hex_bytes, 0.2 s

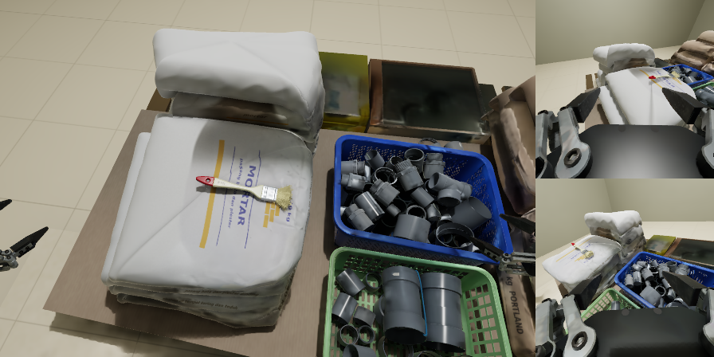R 427 582 262, -52 40 75, 85 12 52, 101. L -426 516 256, 50 28 82, 85 0 -52, 101. Camera 1036, 0 84 54, 100 0 0

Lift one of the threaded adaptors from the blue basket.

73E87DAA28D46B37DA000800800800800800800000
